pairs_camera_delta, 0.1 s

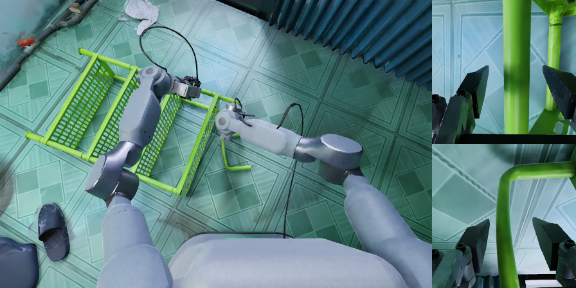R 96 -155 1072, 17 -27 95, -94 -33 7, 45. L -80 -245 1028, 42 -13 90, -30 92 27, 55. Camera 1103, 0 -26 -97

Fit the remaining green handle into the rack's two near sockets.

R: position x=+0 y=+1 z=-2 rotation rx=-0.2 ry=+0.1 rz=+0.1 grip=+1 | L: position x=-2 y=-1 z=-3 rotation rx=+0.2 ry=-0.1 rz=-0.1 grip=+1
